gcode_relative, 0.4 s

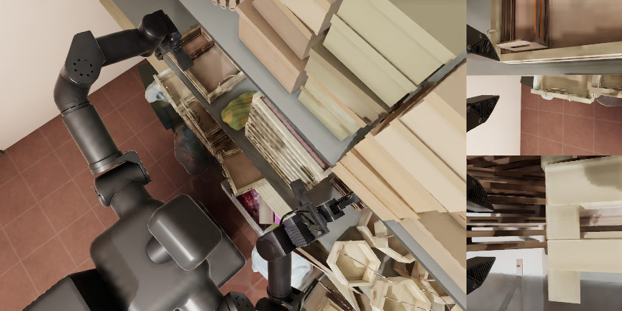R 560 -236 691, 98 -20 0, 0 -1 100, 59. L 404 665 537, 0 44 -90, -100 0 0, 46. Camera 156 -89 1531, 18 22 -96, 78 -63 0

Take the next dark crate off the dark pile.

T1 G91 G1 X8.4 Y-1.7 Z-0.5 A0.0 B0.0 C0.0 S58.4
T2 G91 G1 X0.0 Y0.0 Z0.0 A0.0 B0.0 C0.0 S46.2
